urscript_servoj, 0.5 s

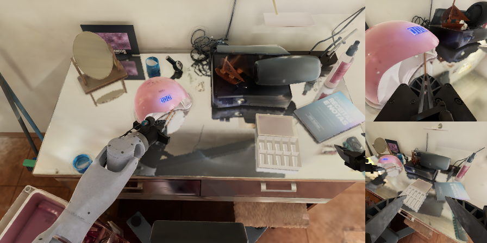R joints 11 33 -11 -120 65 33 31, 355 -394 229, 74 30 -59, 39 -92 2, 82. L joints 79 -56 -62 -92 -34 24 -3, 540 122 16, 79 -41 -46, -46 -89 1, 3. Camera 13 5 860, 53 5 -84, 3 -100 -4
servoj([0.1993, 0.5731, -0.1971, -2.0982, 1.1375, 0.5846, 0.5460]) # right
rq_move(1) # right
servoj([1.3775, -0.9827, -1.0806, -1.6142, -0.5861, 0.4195, -0.0571]) # left
rq_move(247) # left

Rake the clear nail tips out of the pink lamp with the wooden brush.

servoj([1.4598, -0.9188, -1.0851, -1.7330, -0.5973, 0.4228, -0.0550]) # left
rq_move(255) # left
